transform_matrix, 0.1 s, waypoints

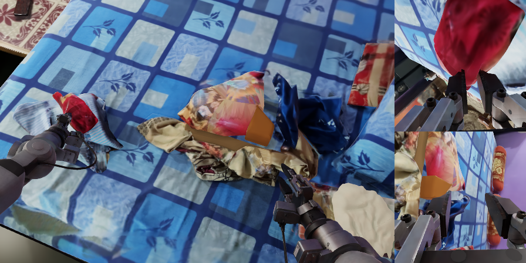R 465 -42 319, 73 49 -47, 48 11 87, 41. L 495 650 147, 70 36 -62, -70 21 -68, 12. Camera 147 72 1076, 42 15 -89, 33 -94 0
right matrix: -0.478 0.482 0.735 0.465 0.865 0.111 0.490 -0.042 0.155 0.869 -0.470 0.319; gripper: 0.041
left matrix: 0.113 -0.704 0.701 0.495 -0.909 0.211 0.358 0.650 -0.400 -0.678 -0.617 0.147; gripper: 0.012

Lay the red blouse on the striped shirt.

right matrix: -0.484 0.477 0.734 0.465 0.862 0.116 0.493 -0.042 0.151 0.871 -0.467 0.319; gripper: 0.042
left matrix: 0.100 -0.720 0.686 0.488 -0.912 0.209 0.352 0.646 -0.397 -0.661 -0.636 0.134; gripper: 0.042
